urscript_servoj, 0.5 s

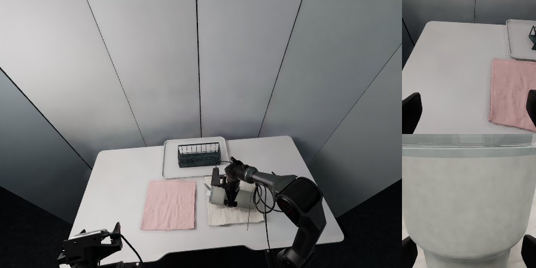R joints 32 107 -61 -2 50 -43, 275 -143 72, 0 -1 -100, 97 -24 1, 100. L joints 5 -1 -29 2 64 -4, 106 320 276, 86 9 -50, 12 -99 2, 100. Camera -74 0 906, 66 -3 -75, -8 -100 -2
servoj([0.5547, 1.8687, -1.0617, -0.0354, 0.8682, -0.7485]) # right
rq_move(0) # right
servoj([0.0794, -0.0090, -0.5129, 0.0342, 1.1241, -0.0641]) # left
rq_move(0) # left

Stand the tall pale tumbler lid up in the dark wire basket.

servoj([0.5508, 1.9028, -1.0245, -0.0383, 0.8109, -0.7343]) # right
